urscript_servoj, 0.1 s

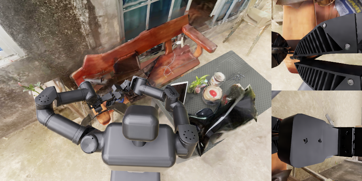R joints -72 -3 91 -65 -40 4 62, 340 235 102, -51 67 -54, 80 61 0, 6. L joints 59 115 42 -127 87 65 3, 302 306 31, 0 0 -100, -84 -54 0, 5. Camera -151 22 1223, 49 0 -87, 3 -100 1
servoj([-1.2482, -0.0563, 1.5854, -1.1428, -0.6964, 0.0664, 1.0844]) # right
rq_move(240) # right
servoj([1.0243, 2.0010, 0.7342, -2.2252, 1.5179, 1.1416, 0.0564]) # left
rq_move(242) # left

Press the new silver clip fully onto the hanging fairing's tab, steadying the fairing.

rq_move(255) # right
servoj([1.0394, 2.0044, 0.7299, -2.2186, 1.5097, 1.1299, 0.0618]) # left
rq_move(255) # left
